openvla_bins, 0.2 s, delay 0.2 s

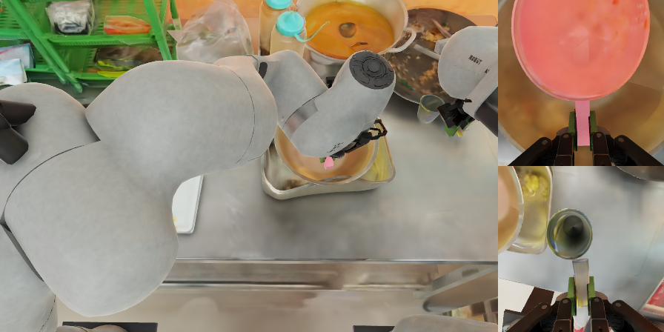R 407 -79 811, 2 44 90, 95 -29 12, 16. L 173 -25 911, -1 32 95, 99 -10 5, 16. Camera 924, -2 -43 -90

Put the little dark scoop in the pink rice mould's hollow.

128 128 128 128 128 128 0 128 130 132 128 128 128 0
